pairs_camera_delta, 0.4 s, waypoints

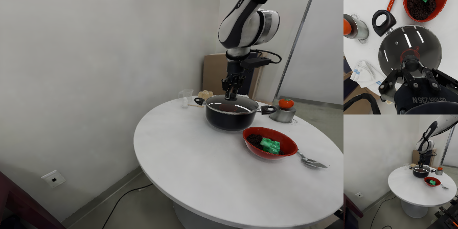R 303 -96 602, 8 88 46, -90 26 -34, 45. Camera 370, -7 -88 -47

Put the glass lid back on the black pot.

position x=+2 y=+4 z=+0 rotation rx=+0.4 ry=+0.4 rz=+1.5 grip=-40
